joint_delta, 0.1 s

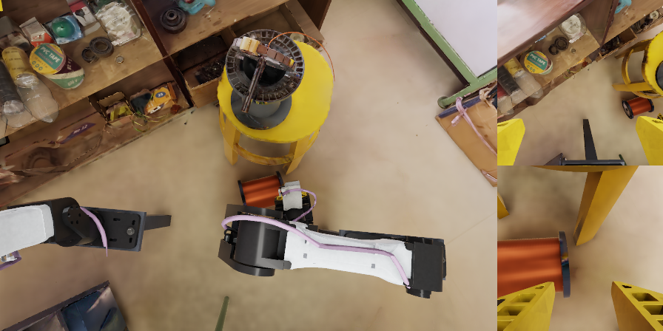R joints 86 172 41 44 41 68, 119 -144 221, 65 -1 -76, 21 -96 20, 48. L joints 13 78 97 -84 6 10, 273 355 785, 43 0 -90, 2 -100 1, 94. Camera 57 -12 1041, 18 2 -98, 9 -100 0

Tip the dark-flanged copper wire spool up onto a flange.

R528565550501537528499
